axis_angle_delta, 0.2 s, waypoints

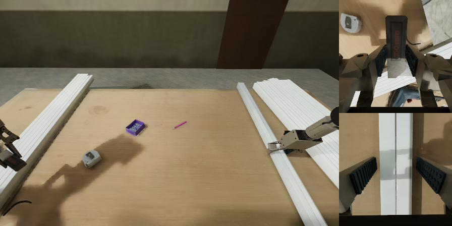R 592 -463 23, 35 -2 -94, -7 -100 -1, 62. L 445 454 191, -4 -6 -100, -90 44 1, 29. Base. Camera 169 -2 586, 77 -1 -63, 0 -100 0

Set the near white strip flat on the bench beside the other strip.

right position: 0.0 0.0 0.0; rotation: 0.66 -0.26 -0.71 0.1; gripper: 2.1
left position: 0.0 0.0 0.0; rotation: 0.31 0.86 -0.41 0.1; gripper: 0.0
base: 0.0 0.0 0.0
